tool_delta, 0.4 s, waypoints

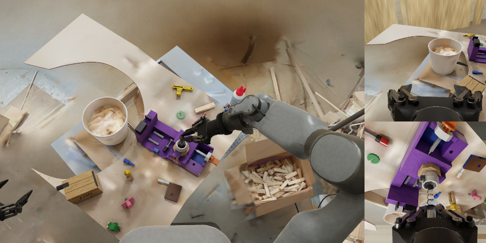R 10 940 398, -72 70 4, -2 4 -100, 17. L -498 906 218, 31 56 77, 93 0 -37, 89. Camera 1113, 1 90 44, 100 -1 0

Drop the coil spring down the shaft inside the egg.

R504500503500500500483
